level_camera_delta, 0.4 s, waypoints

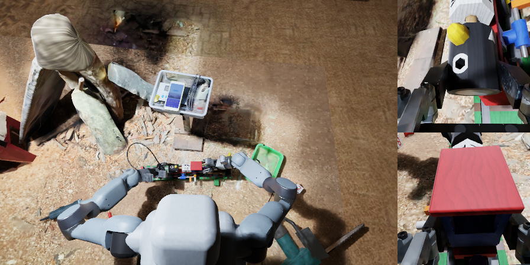R -14 1437 373, -86 51 -2, 0 3 100, 48. L -166 1430 370, 70 62 35, 1 48 -87, 50. Camera 1568, 0 92 40, 100 0 0

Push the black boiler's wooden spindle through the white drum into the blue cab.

R500500500500500500456 L508499501500500500458
